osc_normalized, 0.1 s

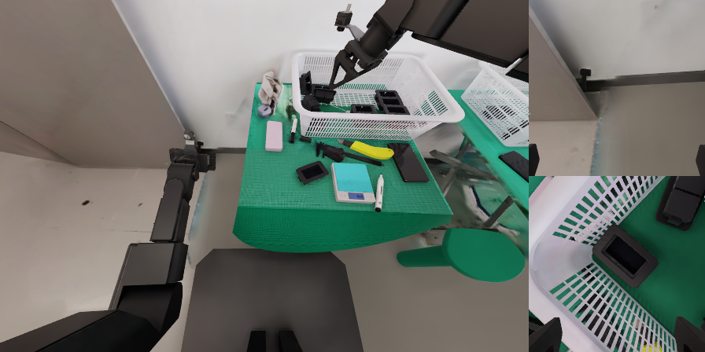R 667 -182 192, 18 29 -94, 65 -75 -11, 69. L 607 276 -49, 84 10 -54, 1 -99 -17, 99. Base. Camera 218 27 460, 50 0 -87, 0 -100 0

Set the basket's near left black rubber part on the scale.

[0.009, -0.017, -0.040, 0.018, -0.017, 0.089, -0.40, 0.000, 0.000, 0.000, 0.000, 0.000, 0.000, -0.98, 0.000, 0.000, 0.000]
